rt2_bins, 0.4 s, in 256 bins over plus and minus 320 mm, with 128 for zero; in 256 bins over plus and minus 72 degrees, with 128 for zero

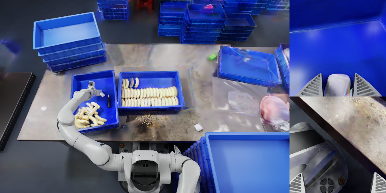R 139 -200 20, 56 26 -79, 67 -70 24, 119. L 695 462 38, 61 0 -79, 1 -100 0, 55. Camera -123 16 1330, 51 -1 -86, 2 -100 2

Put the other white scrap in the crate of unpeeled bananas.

0 128 128 128 128 128 128 2 126 123 148 130 128 126 53
